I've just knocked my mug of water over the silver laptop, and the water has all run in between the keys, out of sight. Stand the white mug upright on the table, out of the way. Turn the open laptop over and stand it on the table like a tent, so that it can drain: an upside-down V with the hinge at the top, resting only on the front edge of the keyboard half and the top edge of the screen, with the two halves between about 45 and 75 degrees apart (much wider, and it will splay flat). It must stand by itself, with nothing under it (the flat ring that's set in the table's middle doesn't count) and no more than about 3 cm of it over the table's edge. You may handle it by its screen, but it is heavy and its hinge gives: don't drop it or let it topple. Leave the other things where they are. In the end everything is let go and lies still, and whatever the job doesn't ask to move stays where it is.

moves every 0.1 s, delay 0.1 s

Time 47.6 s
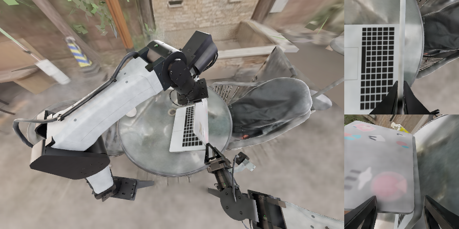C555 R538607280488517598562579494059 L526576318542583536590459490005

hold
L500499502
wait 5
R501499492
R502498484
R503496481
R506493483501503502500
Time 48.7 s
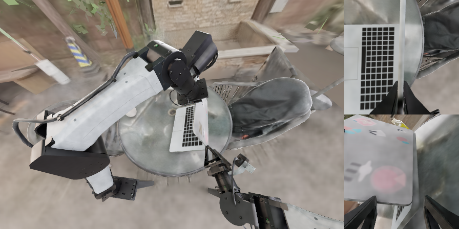C555 R536611275480521596567574498059 L526576319543583537590457491005

R506490494502510509508 L501501498
R501490500503513514508 L501504495500503503497
R495495505504515518505 L501504494500504503497
R488499505504515520500 L501504494500504503497
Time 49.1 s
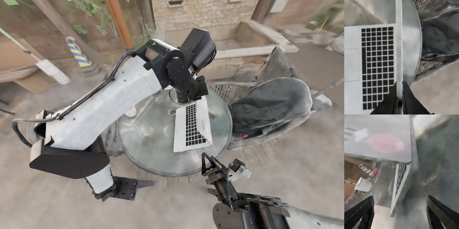C555 R534616271479527594568573494066 L526575320543582538589456493004

R483496506505515526500 L501504494500504503497
R477490506506514531500 L500504494500504503497
R477488507507514532500 L500504495500504503496
R479489507507514531500 L500504496500503502497
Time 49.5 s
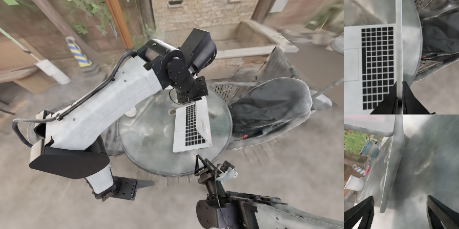C555 R528625271482531593564576488066 L526575319543582537590457491004

R486482507508513527500 L500503497
R493476507508512523500 L500503499
R498472507509511520500 L500502499
R500473507509510516500 L500502499
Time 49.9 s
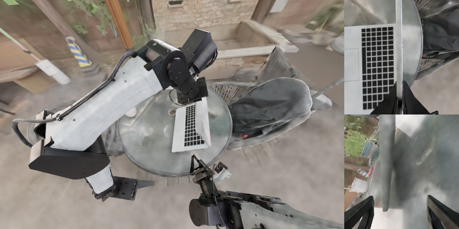C555 R525627271481531593556581485066 L526575319543582537590458490005

R500473507509510515500 L500502499
R501474507509510514500 L500502499
R503476507509510512500 L500502499
R505479506508509508500 L500502499
